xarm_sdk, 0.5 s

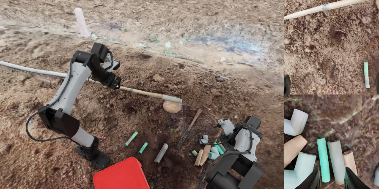R 402 -310 471, 35 13 -93, 73 -66 18, 30. L 278 313 670, 45 1 -89, 2 -100 -1, 98. Camera -143 -142 1254, 56 35 -75, 53 -85 0
right.set_servo_cartesian([402.5, -309.9, 470.5, 168.9, -18.9, 51.3])
right.set_gripper_position(262)
left.set_servo_cartesian([278.4, 312.8, 670.5, -179.7, -26.6, 1.0])
left.set_gripper_position(848)

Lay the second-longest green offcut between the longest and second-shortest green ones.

right.set_servo_cartesian([381.8, -337.7, 439.4, 176.2, -9.6, 52.1])
right.set_gripper_position(272)
left.set_servo_cartesian([278.4, 312.6, 670.8, -179.7, -26.7, 1.0])
left.set_gripper_position(850)
